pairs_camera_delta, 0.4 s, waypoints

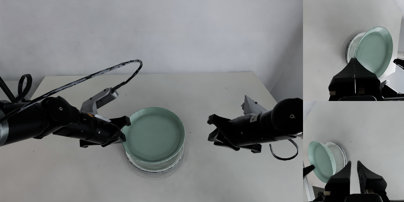R 171 102 481, -37 34 86, 84 53 14, 18. L -85 103 498, 45 35 82, 85 -45 -28, 3. Camera 507, -2 -71 -71

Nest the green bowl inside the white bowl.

R: position x=+0 y=+0 z=+0 rotation rx=+0.0 ry=+0.0 rz=+0.1 grip=-1 | L: position x=+5 y=+23 z=+24 rotation rx=-5.4 ry=-1.3 rz=+2.0 grip=-3
